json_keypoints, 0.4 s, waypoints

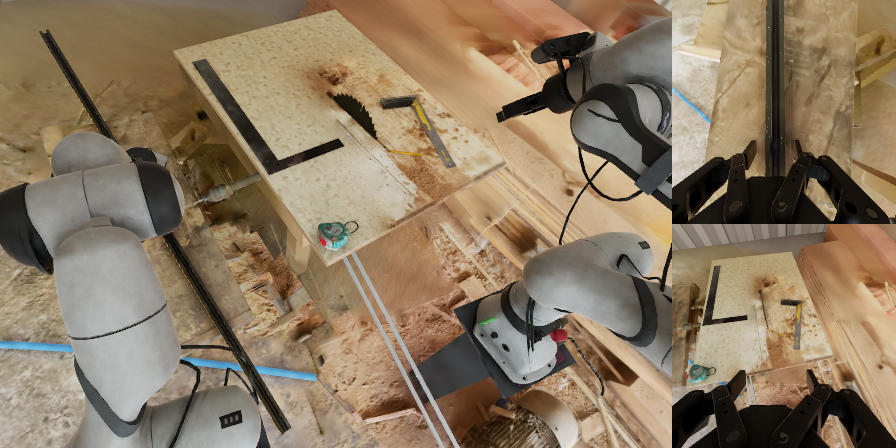R 354 -442 403, 49 -1 -87, 1 -100 2, 88. L 692 387 -52, 36 13 -93, 25 -97 -3, 61. Camera -75 253 992, 43 -30 -85, -39 -91 12
{"right": {"points": [295.0, -440.3, 507.8, 353.4, -387.8, 402.0, 354.0, -496.2, 404.2]}, "left": {"points": [649.0, 372.3, 59.3, 702.1, 348.0, -53.2, 681.7, 426.7, -50.4]}}

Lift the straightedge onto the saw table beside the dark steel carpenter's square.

{"left": {"points": [649.2, 372.0, 58.9, 702.7, 345.9, -53.1, 682.2, 425.6, -51.2]}}
